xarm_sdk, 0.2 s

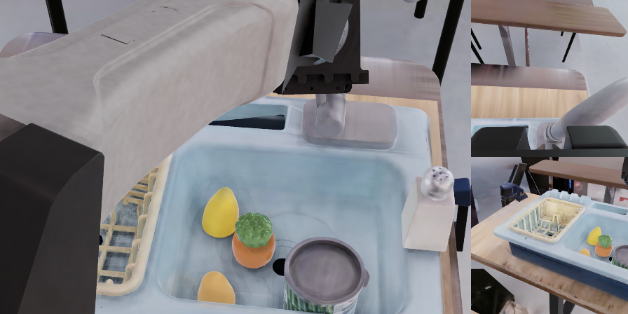R 482 -171 155, 76 -9 -65, 0 -99 14, 7. Camera -9 -156 603, 66 8 -75, 12 -99 0
arm.set_servo_cartesian([482.1, -170.8, 154.9, 167.9, -48.6, 9.1])
arm.set_gripper_position(82)

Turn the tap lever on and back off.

arm.set_servo_cartesian([483.2, -178.7, 160.5, 139.3, -43.3, 27.9])
arm.set_gripper_position(40)
